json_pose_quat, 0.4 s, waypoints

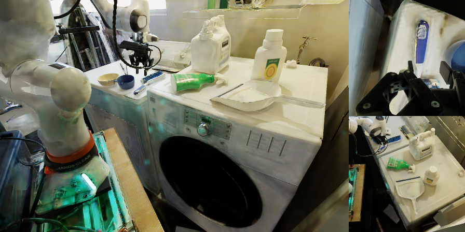R 376 430 112, -13 10 -99, -62 77 16, 48. Camera 100 -475 441, 37 73 -57, 87 -49 -7
{"arm": {"position": [0.376, 0.430, 0.112], "rotation": [0.046, 0.334, -0.939, -0.068], "gripper": 0.048}}

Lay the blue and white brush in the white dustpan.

{"arm": {"position": [0.379, 0.448, 0.047], "rotation": [0.024, 0.305, -0.950, -0.067]}}
